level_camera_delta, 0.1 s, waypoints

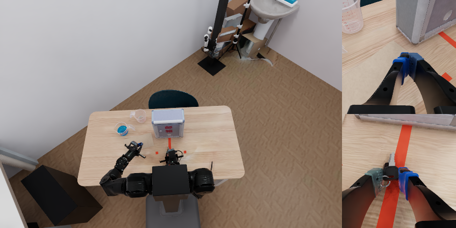R -42 1291 381, -22 54 81, 97 2 25, 21. L -234 1206 412, 48 37 79, 85 0 -52, 0. Camera 1320, -2 88 47, 100 2 0

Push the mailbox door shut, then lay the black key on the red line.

R506510490499501497498 L500500500500500500500
